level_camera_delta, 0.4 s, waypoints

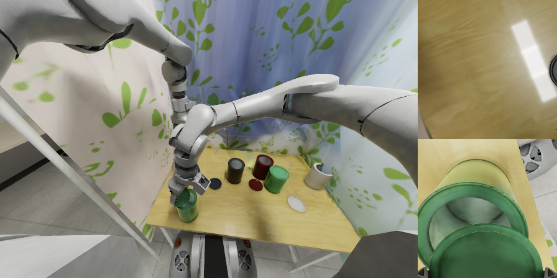R -129 513 292, -24 96 11, -45 0 -89, 83. L -128 392 530, 0 100 0, 87 0 -49, 119. Base. Camera 696, 0 58 81, 100 0 0

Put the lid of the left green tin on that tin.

R519517502501495499477 L500500500 B500500500
